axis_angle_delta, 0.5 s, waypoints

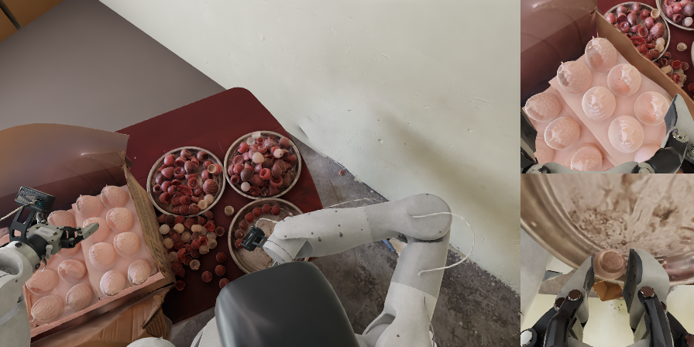R 264 -59 45, 0 1 -100, 76 -65 -1, 28. L 360 439 342, 75 -30 -58, -39 -92 -2, 126. Camera 43 17 1169, 42 -3 -91, -9 -100 -1

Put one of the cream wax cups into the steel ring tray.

right position: -0.2 -0.2 -1.5; rotation: -0.68 0.12 0.72 0.2; gripper: 0.0
